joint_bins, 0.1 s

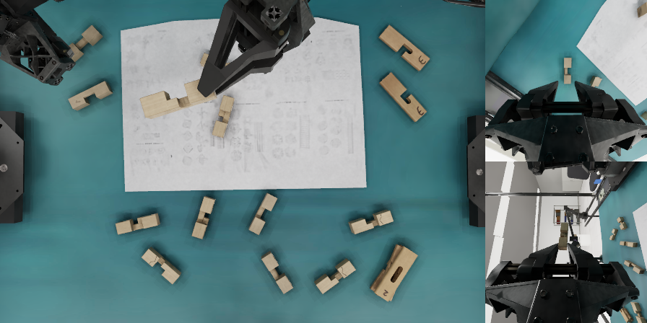R joints -33 18 4 94 79 -22, 79 39 312, -72 70 0, -1 -1 -100, 19. L joints 52 -13 57 -4 32 12, 199 304 58, 18 -18 -97, -72 -69 0, 38. Camera -4 6 698, 2 0 -100, 1 -100 0

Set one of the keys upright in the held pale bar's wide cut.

128 128 128 128 128 128 0 129 133 130 126 121 130 159
